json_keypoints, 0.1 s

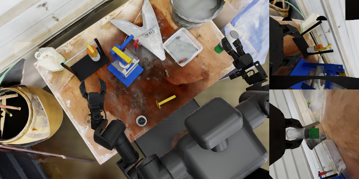R 284 -455 149, 100 -9 0, 8 92 39, 50. L 503 258 126, 82 -23 -52, -41 -88 -25, 75. Camera 226 175 1210, 10 -7 -99, -57 -82 0
{"right": {"points": [164.8, -444.8, 148.9, 281.6, -487.1, 135.0, 287.2, -423.0, 162.0]}, "left": {"points": [404.4, 285.6, 188.1, 483.8, 215.9, 114.0, 522.3, 299.5, 137.6]}}

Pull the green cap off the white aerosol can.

{"right": {"points": [187.7, -425.9, 158.8, 306.2, -446.5, 147.7, 308.4, -423.0, 162.3]}, "left": {"points": [401.4, 265.8, 179.6, 478.8, 194.9, 104.5, 522.1, 274.3, 134.7]}}
